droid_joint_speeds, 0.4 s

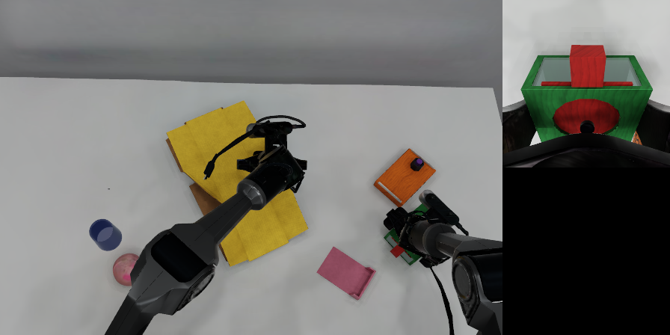R joints 2 120 -46 -60 21 113, 338 -329 27, 24 -28 -93, 76 65 1, 83. L joints -41 143 -120 27 57 -54, 476 6 116, 46 9 -88, -5 100 8, 24. Camera 37 43 1065, 41 0 -91, 2 -100 1

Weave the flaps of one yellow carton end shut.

[0.00, 0.00, 0.00, 0.00, 0.00, 0.00, 0.57, -0.03, -0.11, 0.08, -0.01, 0.05, 0.00, 0.75]
